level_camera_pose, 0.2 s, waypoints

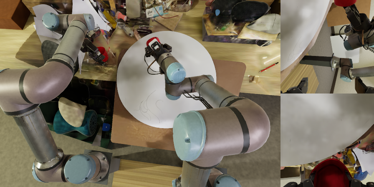R 21 769 581, -30 45 84, -95 -12 -27, 54. L -249 771 485, 73 33 -60, 26 -94 -21, 88. Camera 982, -6 93 36, 100 7 0
R505692395470545584405488473054 L438693371573533440526406479088

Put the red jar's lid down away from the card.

R538690392471550582406472483087
